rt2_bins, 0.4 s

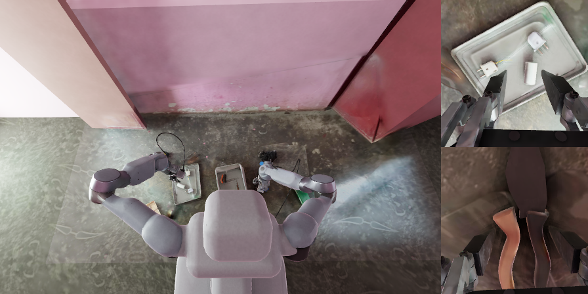R 380 -225 15, 1 1 -100, 21 98 1, 65. L 391 306 160, -4 -24 -97, -94 33 -4, 42. Camera -27 28 1550, 42 1 -91, -1 -100 -2

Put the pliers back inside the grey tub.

0 128 128 128 128 128 129 222 128 128 128 128 128 128 148
